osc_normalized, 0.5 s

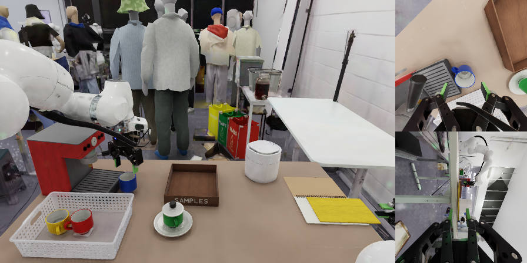R 476 -692 9, 3 100 0, -4 0 100, 34. L 580 244 100, -1 0 -100, -48 -88 0, 82. Camera -240 -25 624, 92 0 -40, 1 -100 1

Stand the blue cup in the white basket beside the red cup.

[-0.010, -0.001, -0.013, 0.013, 0.043, 0.002, 0.17, 0.000, 0.000, 0.000, 0.000, 0.000, 0.000, -0.99]
